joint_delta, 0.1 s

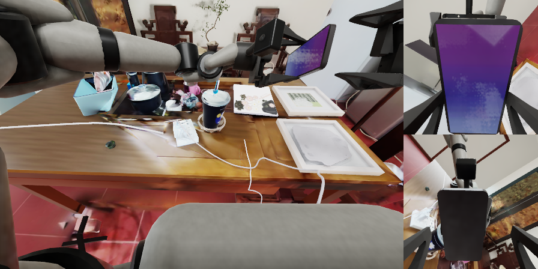R joints -78 93 -83 -102 70 -79 -65, 358 -211 357, 13 99 0, 55 -7 83, 89. L joints -87 37 -82 -98 33 -46 -14, 399 -147 321, -15 -99 -2, -57 10 -81, 70. Torso joints 469. Base. Camera 64 60 432, 69 0 -72, 0 -100 0

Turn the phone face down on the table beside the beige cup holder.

R501500500500500502500500 L501500506500500500500459 B500500500
